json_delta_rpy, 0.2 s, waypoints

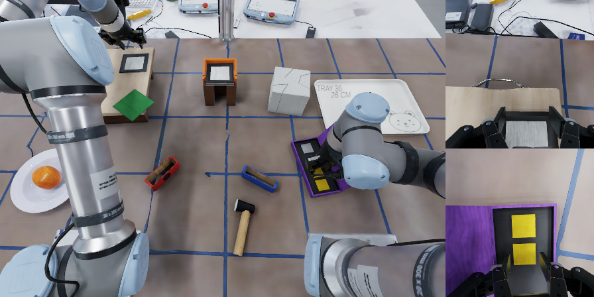R 322 -302 34, 0 0 -100, -20 98 0, 44. L 766 359 156, 47 4 -88, 8 -100 0, 62. Camera 4 -2 725, 49 2 -87, 2 -100 -1

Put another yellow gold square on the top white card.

{"right": {"position": {"x": 0.0, "y": 0.0, "z": -4.0}, "rotation": {"roll": 0.1, "pitch": 0.1, "yaw": 0.0}}, "left": {"position": {"x": -0.1, "y": -0.4, "z": -0.7}, "rotation": {"roll": 0.0, "pitch": 0.0, "yaw": -0.1}}}
